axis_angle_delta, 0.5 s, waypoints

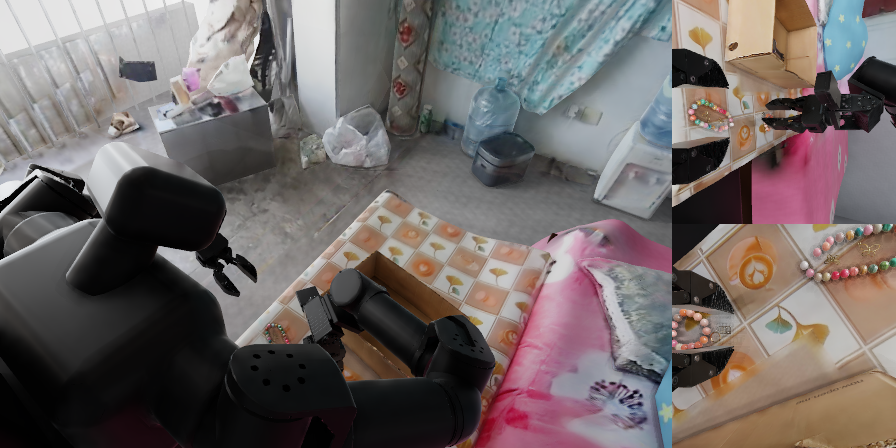R 264 -88 32, 0 0 -100, 84 -55 0, 8. L 291 189 137, -6 -94 -34, -100 6 0, 20. Camera -53 -360 963, 57 43 -70, 60 -80 0

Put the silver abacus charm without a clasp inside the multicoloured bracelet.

right position: 0.6 10.3 1.0; rotation: 0.32 -0.54 0.78 0.2; gripper: 0.0
left position: 0.0 0.0 0.0; gripper: 1.9
